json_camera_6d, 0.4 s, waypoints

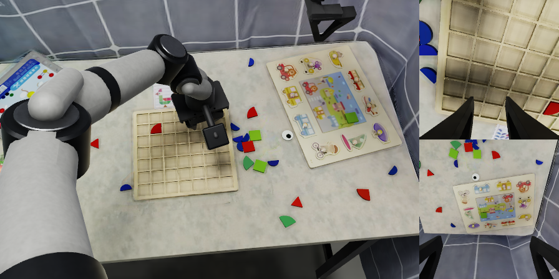R 167 -201 674, 1 47 88, -10 -88 47, 89. L -18 -36 905, 1 47 88, -94 30 -15, 31. Camera 837, 0 -46 -89
{"right": {"position": [0.167, -0.201, 0.674], "rotation": [-0.995, 0.096, -0.040, -0.103, -0.878, 0.467], "gripper": 0.089}, "left": {"position": [-0.018, -0.036, 0.905], "rotation": [0.337, 0.832, -0.441, -0.941, 0.302, -0.150], "gripper": 0.031}}

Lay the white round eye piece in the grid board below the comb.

{"right": {"position": [0.168, -0.199, 0.675], "rotation": [-0.994, 0.101, -0.040, -0.107, -0.878, 0.466], "gripper": 0.089}, "left": {"position": [0.036, -0.038, 0.900], "rotation": [0.706, 0.627, -0.329, -0.708, 0.622, -0.334], "gripper": 0.036}}
